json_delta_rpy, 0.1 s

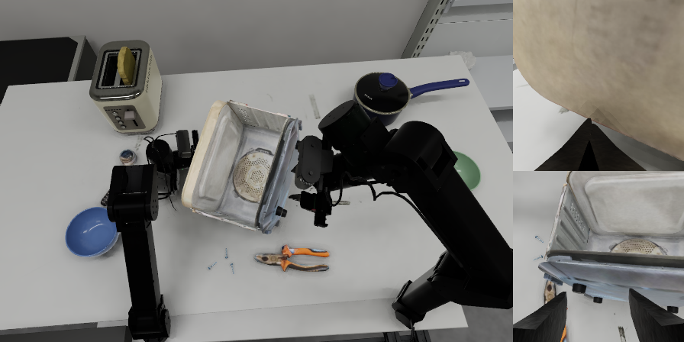R 217 -30 308, 24 55 -80, 96 -23 13, 50. L 456 130 50, 11 -99 -1, -98 -10 -16, 0. Camera -41 53 857, 47 -2 -88, -7 -100 -2

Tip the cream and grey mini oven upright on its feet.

{"right": {"position": {"x": -0.8, "y": 7.5, "z": -1.8}, "rotation": {"roll": -0.9, "pitch": -0.5, "yaw": -0.2}, "grip": 0.55}, "left": {"position": {"x": -0.1, "y": 2.8, "z": 0.3}, "rotation": {"roll": 0.0, "pitch": 0.2, "yaw": 0.2}}}
